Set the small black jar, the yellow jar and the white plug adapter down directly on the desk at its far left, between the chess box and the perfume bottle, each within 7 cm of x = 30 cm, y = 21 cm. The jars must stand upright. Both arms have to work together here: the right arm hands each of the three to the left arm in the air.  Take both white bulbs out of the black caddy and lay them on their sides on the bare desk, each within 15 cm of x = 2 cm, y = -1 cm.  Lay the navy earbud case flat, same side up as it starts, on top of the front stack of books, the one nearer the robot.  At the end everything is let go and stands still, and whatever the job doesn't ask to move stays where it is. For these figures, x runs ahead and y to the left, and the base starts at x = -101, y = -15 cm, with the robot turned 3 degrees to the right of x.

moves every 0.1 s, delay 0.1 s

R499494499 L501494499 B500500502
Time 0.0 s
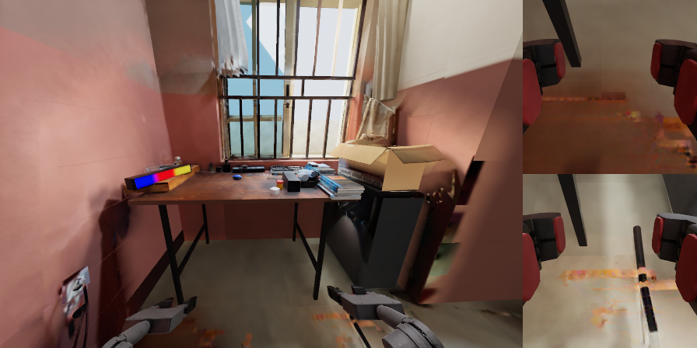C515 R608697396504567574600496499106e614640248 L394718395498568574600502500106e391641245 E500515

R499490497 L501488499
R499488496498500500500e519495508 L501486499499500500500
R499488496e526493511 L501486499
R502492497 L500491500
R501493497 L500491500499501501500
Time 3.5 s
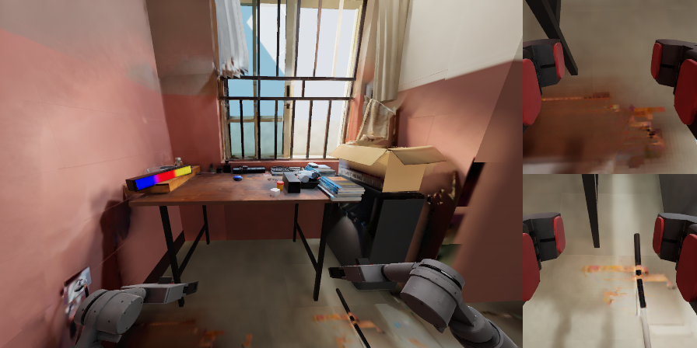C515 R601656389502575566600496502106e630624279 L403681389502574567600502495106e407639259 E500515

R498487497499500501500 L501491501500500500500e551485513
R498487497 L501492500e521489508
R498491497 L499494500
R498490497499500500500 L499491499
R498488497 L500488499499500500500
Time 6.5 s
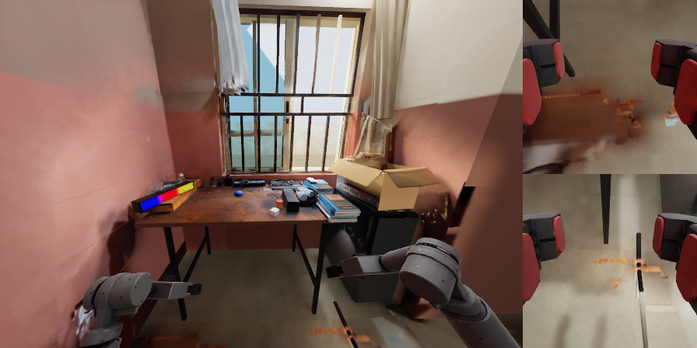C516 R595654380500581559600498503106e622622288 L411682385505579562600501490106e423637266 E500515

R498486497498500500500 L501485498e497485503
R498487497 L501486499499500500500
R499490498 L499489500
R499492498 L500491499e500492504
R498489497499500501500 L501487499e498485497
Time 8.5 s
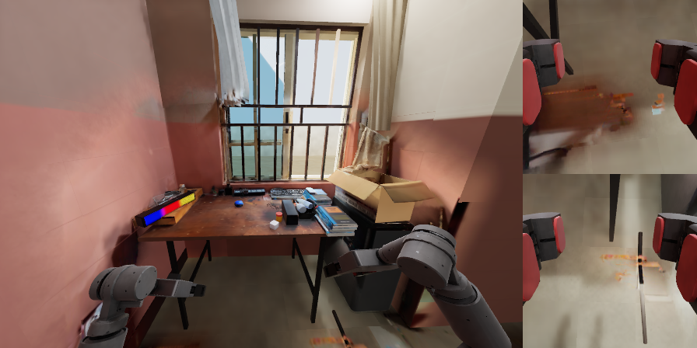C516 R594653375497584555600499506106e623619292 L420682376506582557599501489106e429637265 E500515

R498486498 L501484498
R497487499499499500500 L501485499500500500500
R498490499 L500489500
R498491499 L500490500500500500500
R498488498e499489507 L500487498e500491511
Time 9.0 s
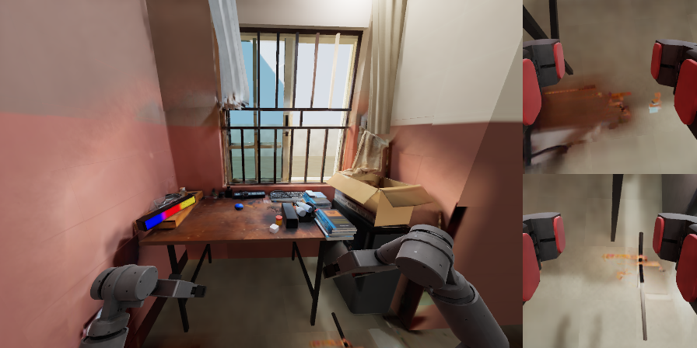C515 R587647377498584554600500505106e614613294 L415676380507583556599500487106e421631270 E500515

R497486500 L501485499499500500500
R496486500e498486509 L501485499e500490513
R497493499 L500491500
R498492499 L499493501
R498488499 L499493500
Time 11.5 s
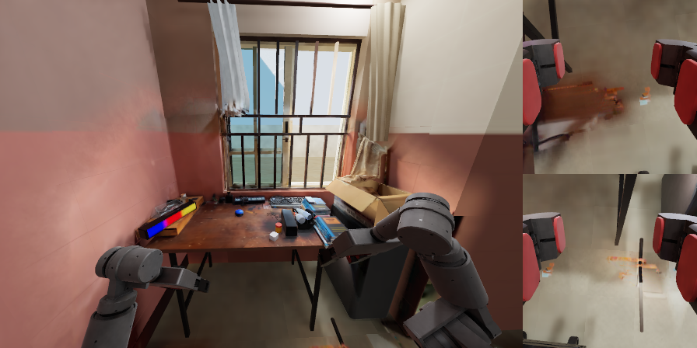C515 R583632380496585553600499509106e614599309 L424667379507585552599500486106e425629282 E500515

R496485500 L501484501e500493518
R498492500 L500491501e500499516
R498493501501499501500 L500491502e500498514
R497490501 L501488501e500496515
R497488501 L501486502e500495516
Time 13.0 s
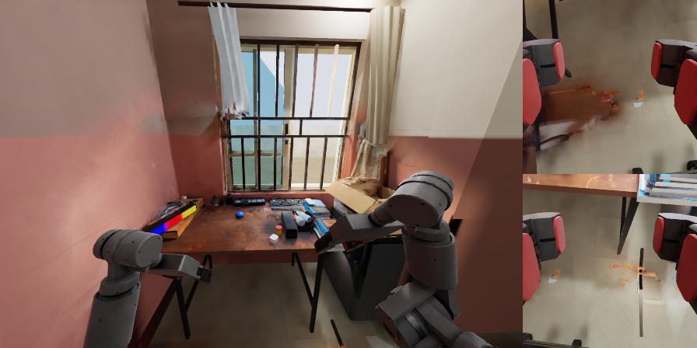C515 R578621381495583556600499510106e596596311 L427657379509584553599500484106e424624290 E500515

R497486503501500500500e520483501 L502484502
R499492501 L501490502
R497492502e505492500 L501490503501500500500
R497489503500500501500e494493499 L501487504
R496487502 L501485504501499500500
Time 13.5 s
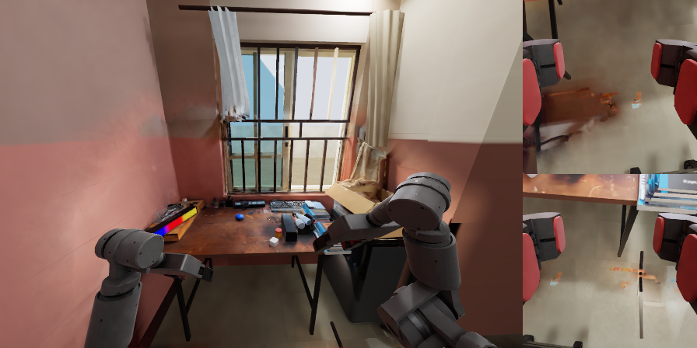C515 R576617381494582557599499511106e599593310 L428653376509584554599499485106e425621287 E500515

R498488503501500500500 L502485504e491492503
R498492502e508494501 L501490502501500500500e490495504
R498493502501500501500e515492501 L500491504502500501500
R498489503 L501488505
R497487504501500500500e490494499 L502486506502499500500
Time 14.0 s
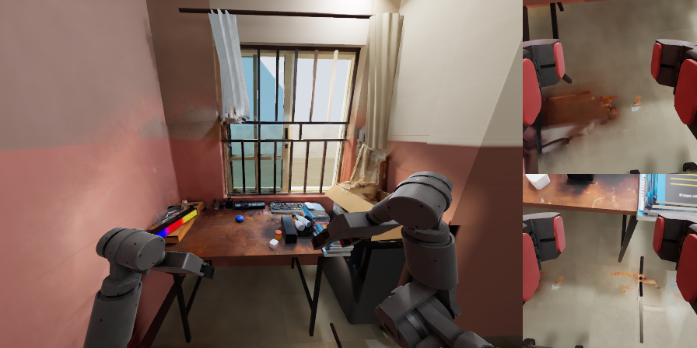C515 R574614383494580559599500511106e595591310 L428650380509583555599500484106e421620290 E500515

R497486504e494491499 L502485506503499499500
R497493502 L500491505e494495501
R498492502501500501500 L500490505e491495503
R497489503 L501489507502499500500e494495501
R497488503501499501500e513488501 L501487508503499500500
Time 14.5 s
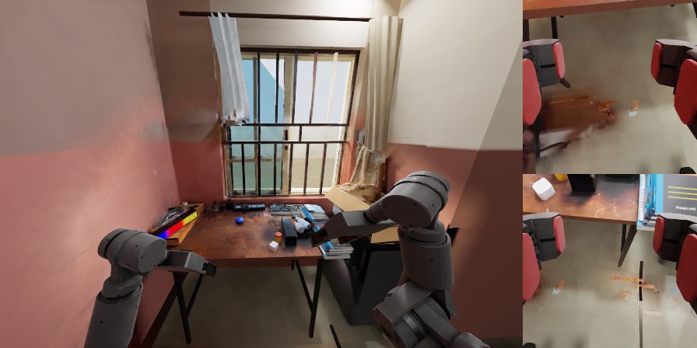C516 R574614388493579561599499512106e594593313 L431650382509581558599499486106e423622290 E500515

R497487504e499493500 L501487508503499500500
R498492502501500500500 L500491505
R497492502 L501491506503500500500
R498490503501500501500e503493501 L501490509504499500500
R497488503502500501500 L501488510504499499500e499495496
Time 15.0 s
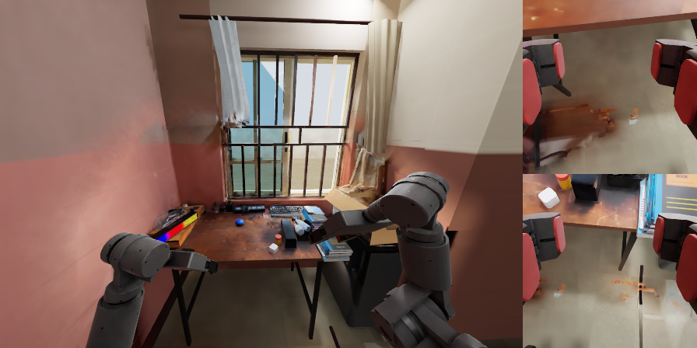C515 R571613390493578563599499512106e592593313 L432649387509578562599500485106e423623289 E500515

R497488504 L501488510503499499500e496494496
R498492502e509491501 L500491507
R498492502501499500500e512491502 L500493507503500500500
R498489503 L500491510504500500500
R497487504501500501500 L500489511504499500500
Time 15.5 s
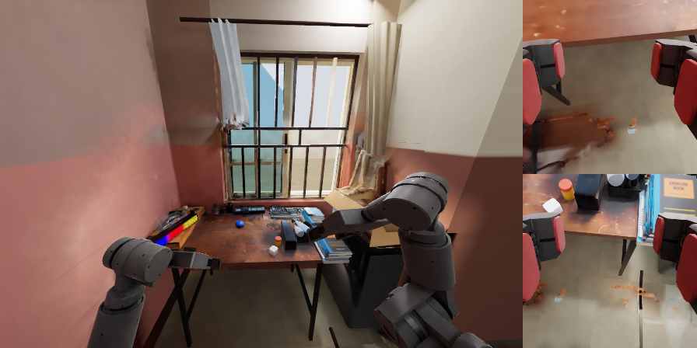C515 R573609389492576565599499513106e597591310 L435647387509575566599500487106e426624282 E500515

R497487504e493493499 L501488511504499500500e488498498
R498493502 L500493508e487500500
R498492502501500500500 L499494506502499500500
R497490503 L499495506502499500500
R497488504501500501500e502491500 L500494506502500500500e485498497
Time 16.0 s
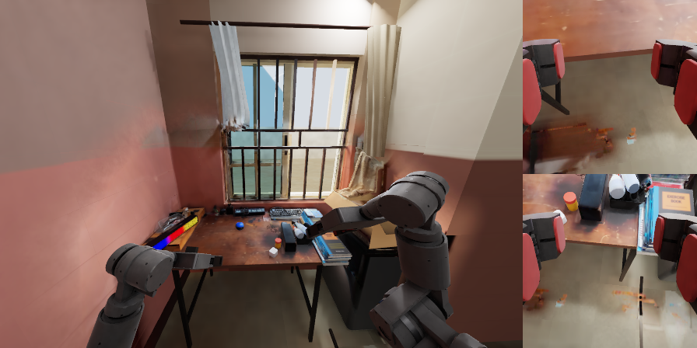C515 R571604394492574567599499513106e593589313 L436644394509571570599500487106e423624283 E500515

R497486504502500501500 L499493506502500500500e478498499
R497487504 L499494506503499500500
R497487504501499500500e500490500 L499493507
R497488503e504491501 L499494507502499500500e478495502
R497488503501500501500 L499494507502500500500e472497504
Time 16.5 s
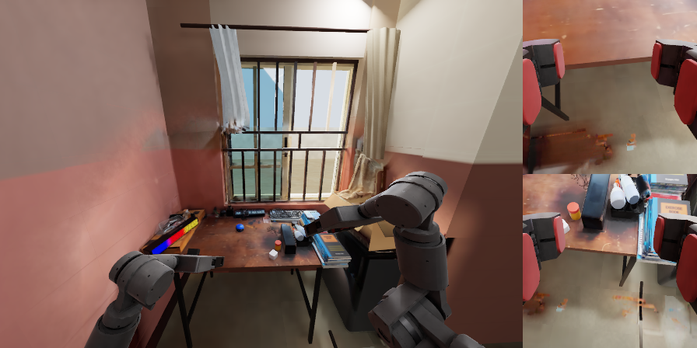C515 R569605395492572569599499513106e591591311 L436649397510569572599500487106e415630281 E500515

R499491503 L499494505
R498491503e500494500 L500493507503499500500
R497489503501500500500e496494499 L500489510504499499500e483496500
R498487504 L501488511504499499500e479493501
R496488504501499501500 L500489512504499500500
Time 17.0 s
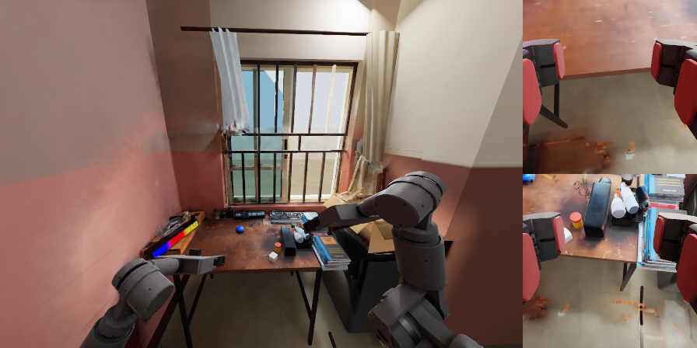C515 R567601397491570571599499514106e590590311 L436648399510565575599500488106e405630280 E500515

R498492502e502495500 L499491509503499500500
R498493502501500500500 L500493508503499500500
R498489503 L500490510504500500500e487493497
R497487504501500501500 L501488511504500500500e486493500
R497487504 L501488512505499500500
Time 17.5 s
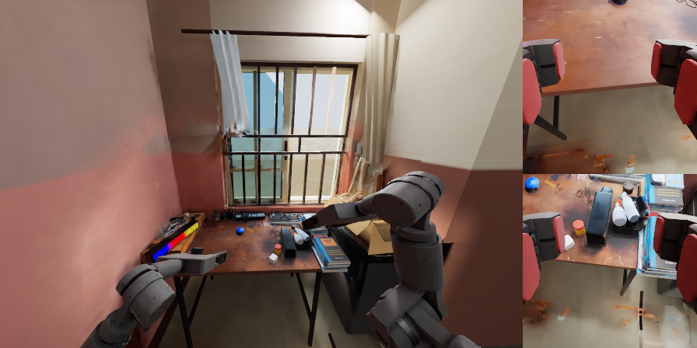C515 R568601398490568572599499515106e591593311 L440650403509561579599500488106e404634278 E500515

R498493502 L500492508503499500500
R498491502501499500500e511493502 L500490508503499500500
R497489503e503498500 L500490510504499500500
R498488504501500501500e502491500 L501489512504500499500e491492497
R496487504e496496499 L501488512504500499500e492494501
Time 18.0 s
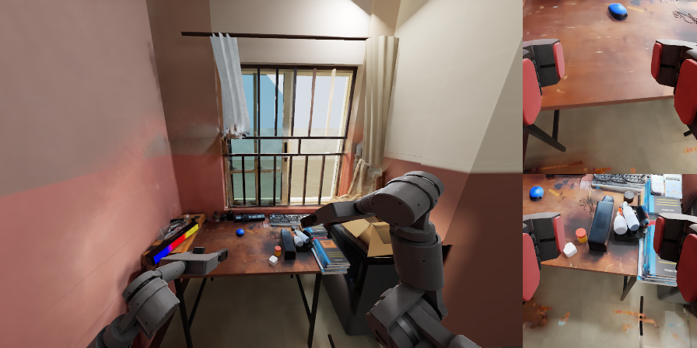C515 R566596397490566574599499515106e589590308 L440647406510556583599500488106e399632274 E500515

R498493503 L499493508
R498492502501500500500e499495500 L500491508503499500500e498495499
R498489503e498498499 L501490510504499500500e499498500
R497488504501500500500 L501489512505499500500
R497487504502499501500e499496500 L500487512504499500500e499496499
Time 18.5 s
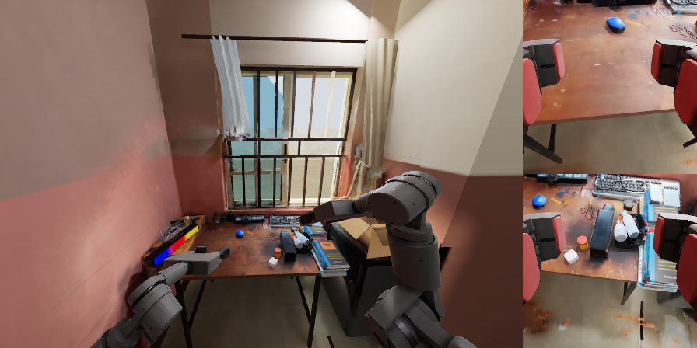C515 R563598403490565576599499515106e586593312 L439650414509551586599499490106e396636277 E500515

R498493502e499500499 L500491508
R498493503 L500491508503500500500
R497489504500500500500 L501490510504500500500
R498487504e501493500 L502486511505499500500
R497488503501500501500e498497499 L501488512505499499500
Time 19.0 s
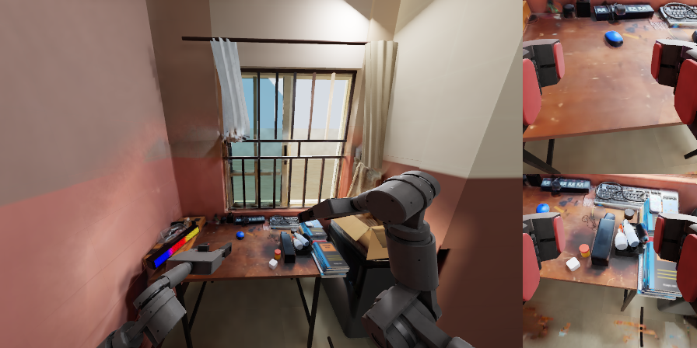C514 R560591405489562578599499514106e581590310 L439645419510546588599500489106e392633277 E500515

R498492502 L500491508503500499500
R499498501 L499496503
L498498502
L498498502
L498498502
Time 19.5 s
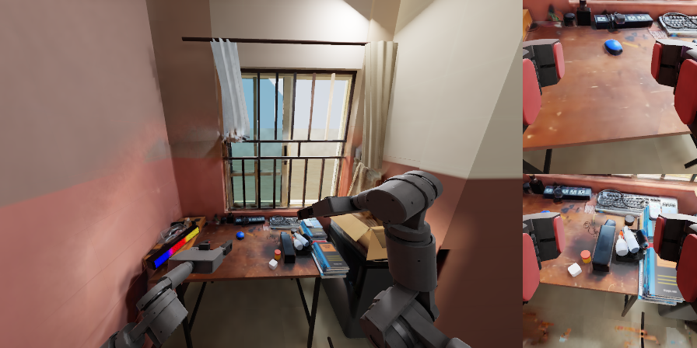C514 R559589405489560579599499514106e580590310 L439644421510543590599499489106e393634276 E500516

L498498501
hold
hold
R500500500500500500500 E500639
E500639
E500594
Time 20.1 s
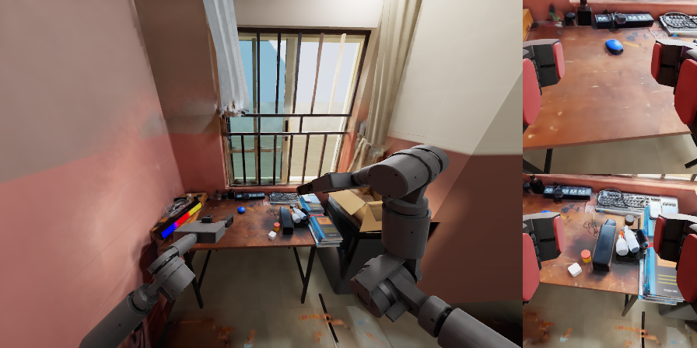C524 R559590401488560579599500515106e581590306 L439644415509543590599499490106e394634270 E500526

E500526
hold
hold
B505499504
B510498508
B515497512
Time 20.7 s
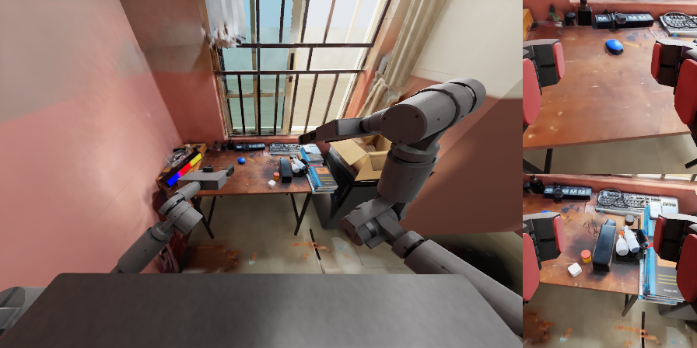C543 R563585399489560579599500514106e584586304 L443640415510543590599499489106e396629270 E500543

B518497514
B520496516
B520496516
B520496517
B520496517
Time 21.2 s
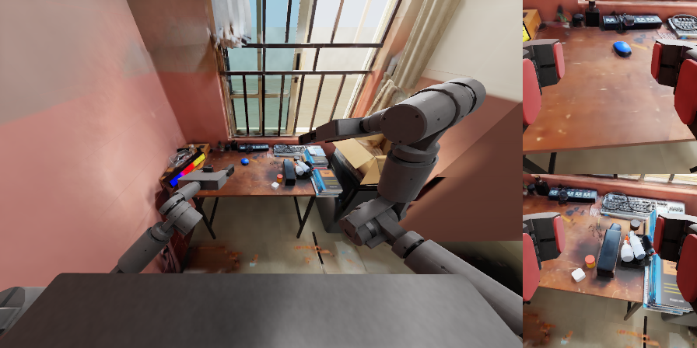C543 R560586402488560579599500516106e581587307 L439641416509543590600499491106e394631270 E500543

B520496517
B520495517
B520495517
B520495517
B520496517
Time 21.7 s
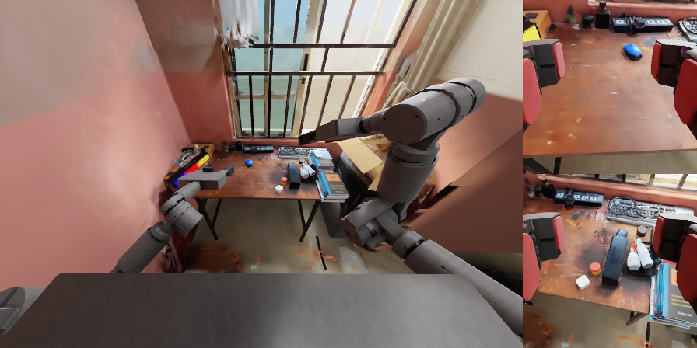C543 R561585399488560579599500516106e583586304 L440640413509543590600499491106e396630268 E500543

B520496517
B520496517
B520496517
B520495517
B520495517
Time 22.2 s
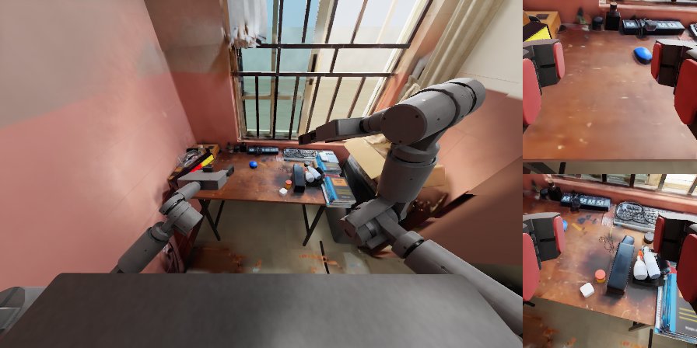C543 R563585403488560579599500515106e585586308 L443640417509543590600499490106e398630272 E500543

B520495517
B520495517
B520496517
B520496517
B520496517
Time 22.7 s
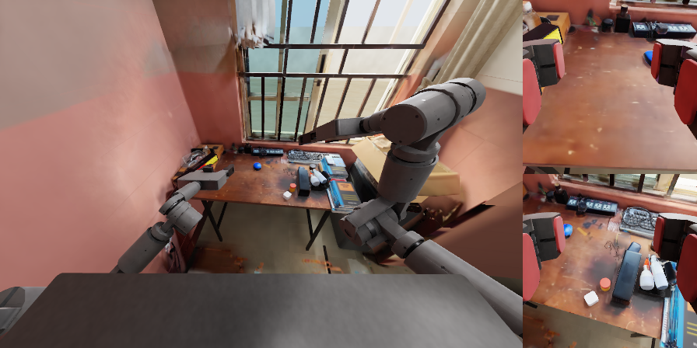C542 R561583402488560579599500515106e583583306 L441637417509543590599499490106e395627271 E500543

B520496517
B520496517
B519495517
B519495517
B519495516
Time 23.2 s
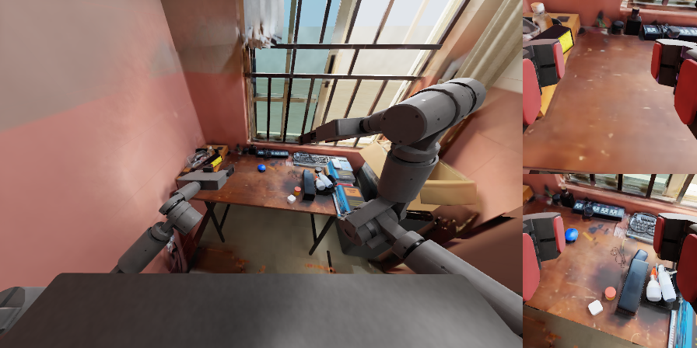C542 R559580406487560579599500516106e581581311 L438635420508543590600499491106e395625274 E500543

B520496517
B520496517
B520496517
B520496517
B520496517
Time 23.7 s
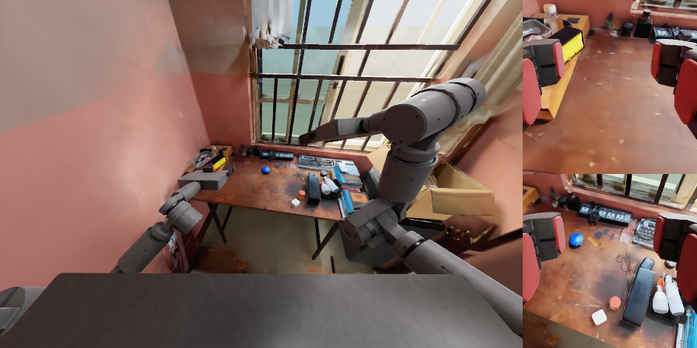C543 R561586399488560579599500516106e583587304 L440641413509543590600499491106e396631267 E500543

B520496517
B520496517
B520497517
B520497517
B520497517
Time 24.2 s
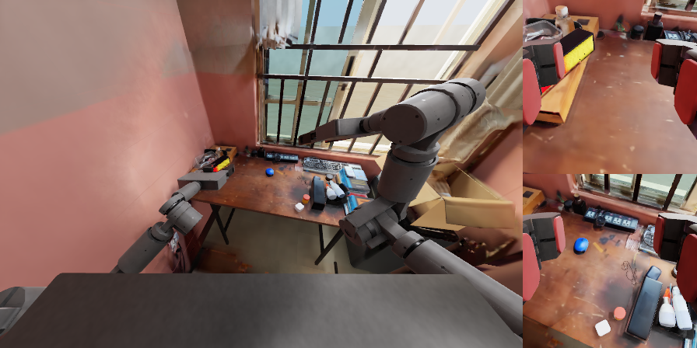C543 R563585402488560579599500516106e585586307 L442640416509543590600499491106e398629270 E500543

B520497517
B520497517
B520498517
B521498517
B521498517
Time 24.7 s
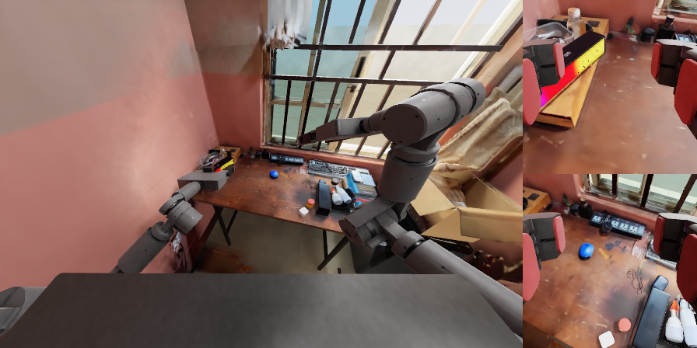C542 R560585405487560579599500516106e583585310 L440639418508543590600499491106e396629272 E500543

B521497517
B520497517
B520497516
B520497517
B520498517
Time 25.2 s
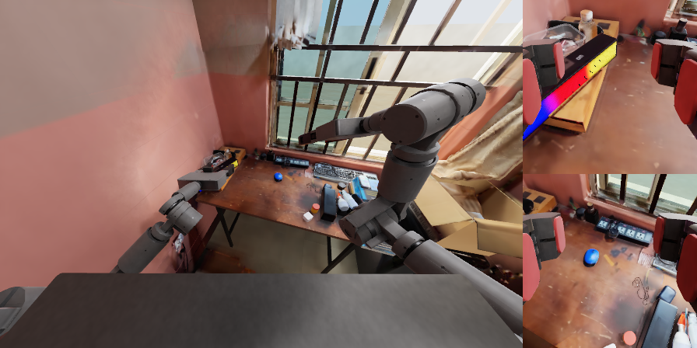C543 R560586400488560579599500516106e582587305 L439641415509543590600499490106e395630269 E500543

B521498517
B521498517
B521497517
B520497517
B520497517
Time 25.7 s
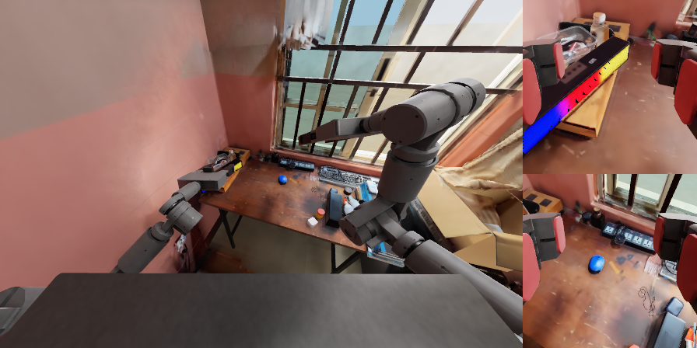C543 R561585401488560579599500516106e582586306 L440640415509543590600499491106e395629270 E500543

B520497517
B520498517
B520498517
B516498512
B511499508
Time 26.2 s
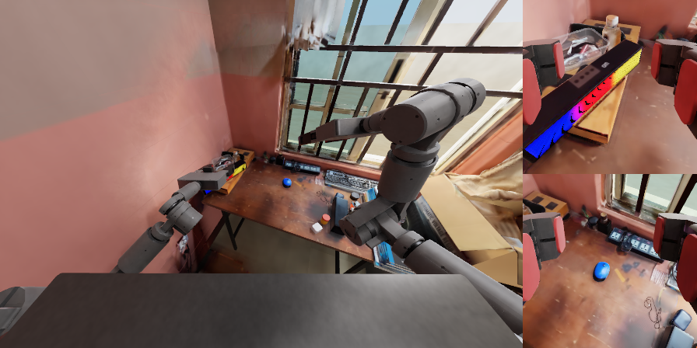C543 R562587402487560579599500516106e584588306 L441642415508543590600499491106e398632268 E500543

B506499505
hold
hold
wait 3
R503503502e504500501
R511514509498500497500e516504502
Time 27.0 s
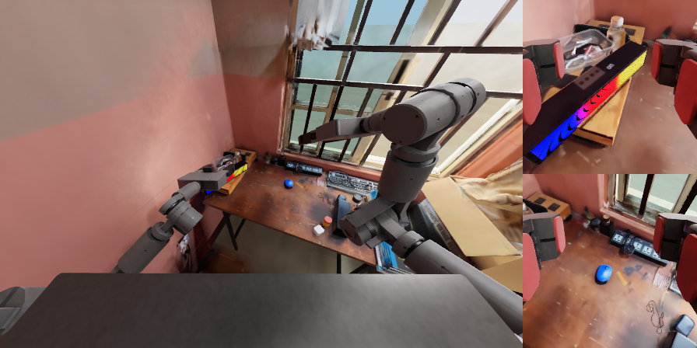C543 R562588398489560579599500514106e585589302 L442642414510543590599499489106e395632269 E500543

R523531516495500495500e532507502
R535549519493501494500e546511500
R548570518489502494500e558514496
R559587510485503495500e564513490
R570598498483505497500e568511484
